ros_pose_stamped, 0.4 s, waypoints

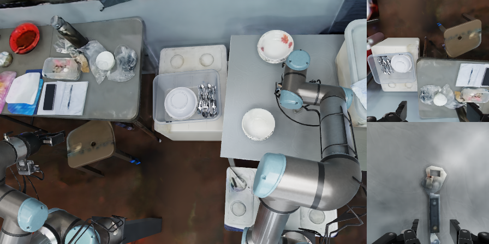R 654 -387 45, 0 0 -100, -66 75 0, 50. L 377 455 416, 49 0 -87, 0 100 0, 88. Camera 169 -202 1313, 26 20 -94, 5 -98 -19
right_pose: {position: {x: 0.6544, y: -0.3870, z: 0.0450}, orientation: {x: 0.352, y: -0.936, z: -0.002, w: 0.001}}
right_gripper: {position: 0.0496}
left_pose: {position: {x: 0.3772, y: 0.4551, z: 0.4156}, orientation: {x: 0.002, y: 0.968, z: 0.002, w: 0.251}}
left_gripper: {position: 0.0876}

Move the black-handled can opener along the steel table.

right_pose: {position: {x: 0.6556, y: -0.3858, z: 0.0432}, orientation: {x: 0.352, y: -0.936, z: -0.002, w: 0.002}}
right_gripper: {position: 0.0490}
